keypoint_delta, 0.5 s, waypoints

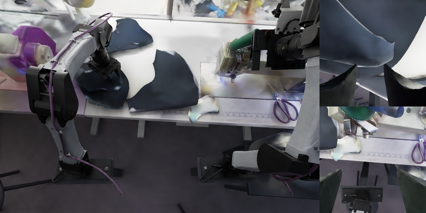R 310 507 309, -2 87 50, 100 0 3, 87. L -193 751 393, -3 100 1, 65 1 76, 40. Camera 818, 0 94 33, 100 0 0

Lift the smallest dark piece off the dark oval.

L497510494502500491508500499
